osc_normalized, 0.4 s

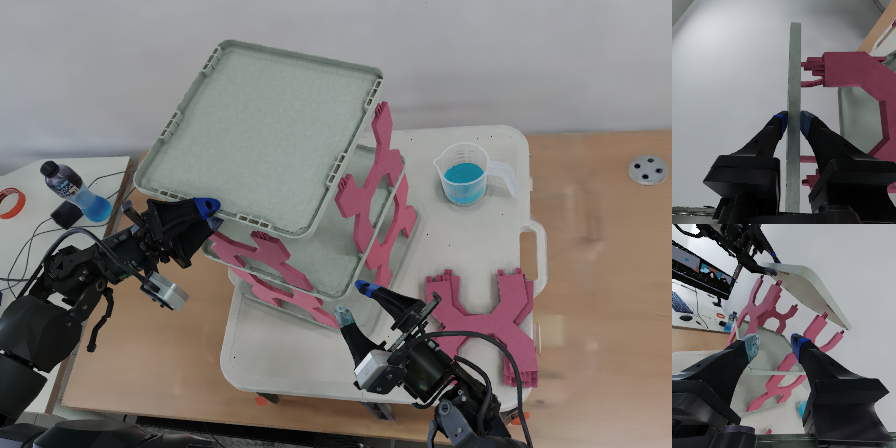R 254 -15 294, 60 76 25, 55 -62 55, 38. L 328 143 392, 52 -86 -3, 0 3 -100, 14. Camera -3 -203 993, 44 27 -86, 14 -96 -23

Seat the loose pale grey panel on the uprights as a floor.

[0.000, 0.000, 0.000, 0.000, 0.000, 0.000, 0.18, -0.001, -0.001, -0.032, -0.019, -0.012, -0.016, 1.00]
